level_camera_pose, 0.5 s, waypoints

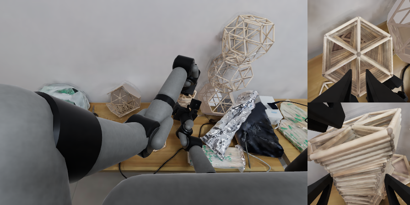R 149 580 542, -4 10 99, 93 38 0, 72. L 149 497 550, 21 88 43, 89 1 -45, 19. Base. Camera 658, 0 72 69, 100 0 0
R537645385496510599593538500072 L537624388521588543589501455019 B500500500

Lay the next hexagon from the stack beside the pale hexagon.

R537645385495510599592538501069 L537628388521588542589500455020 B500500499
